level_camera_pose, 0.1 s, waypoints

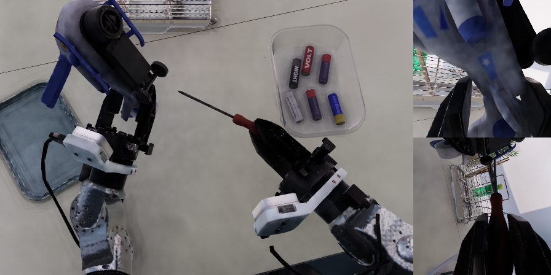R 64 545 202, -69 1 72, 20 -96 20, 18. L -92 574 272, 30 -37 88, 89 -23 -40, 40. Camera 700, 0 94 33, 100 0 0
R516636301431501572520404520018 L477644318530463588589477460040

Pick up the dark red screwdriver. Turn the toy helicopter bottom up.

R515635300429507570528412537000 L480644317527462588586468460000
